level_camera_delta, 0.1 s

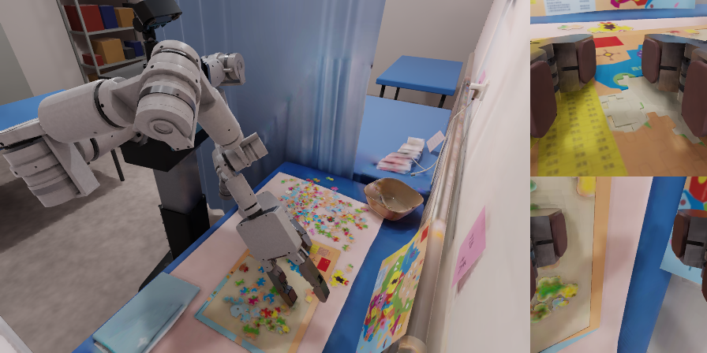R 120 760 495, 52 76 -39, 70 -64 -32, 101. L 131 790 693, 65 21 -73, -75 0 -66, 51. Camera 812, 0 56 83, 100 0 0

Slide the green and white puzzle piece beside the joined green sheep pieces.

R491500504500500501500 L499503501500499501499
